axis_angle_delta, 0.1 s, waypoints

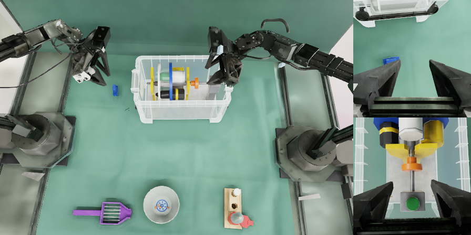R 197 -102 190, -5 58 -81, 100 8 0, 56. L 176 234 176, -22 -50 -84, -98 8 20, 40. Camera -281 -12 924, 40 1 -92, 5 -100 1

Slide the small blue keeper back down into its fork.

right position: -0.1 0.1 0.0; rotation: 0.87 -0.34 -0.35 0.4; gripper: 5.6
left position: 0.4 1.7 -1.6; rotation: -0.99 -0.07 0.14 8.5; gripper: 4.1
